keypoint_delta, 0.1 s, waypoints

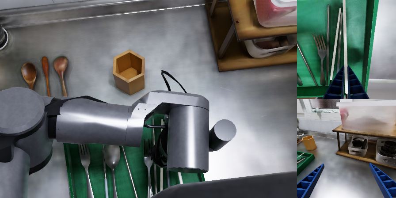R 422 637 157, -47 25 85, 88 1 48, 101. L 69 776 102, 0 100 0, 98 0 19, 6. Camera 841, 0 95 32, 100 0 0

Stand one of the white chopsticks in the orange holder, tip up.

L500483502495500499507500501
